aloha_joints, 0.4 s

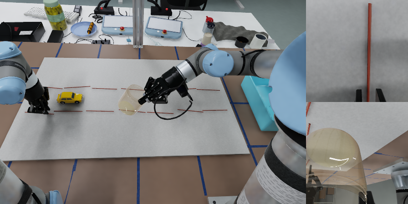R joints 91 -74 111 -94 -36 50, 429 -16 170, -33 80 -50, -92 -38 0, 4. L joints -71 -104 -125 -41 89 -67, 480 396 39, 0 0 -100, 100 -8 0, 18. Camera 4 2 711, 61 -9 -79, -5 -100 7
[-1.234, -1.817, -2.177, -0.717, 1.546, -1.163, 0.21, 1.588, -1.290, 1.935, -1.634, -0.620, 0.875, 0.05]

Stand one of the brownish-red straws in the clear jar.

[-1.232, -1.854, -2.187, -0.672, 1.546, -1.161, 0.21, 1.588, -1.290, 1.935, -1.634, -0.620, 0.875, 0.00]
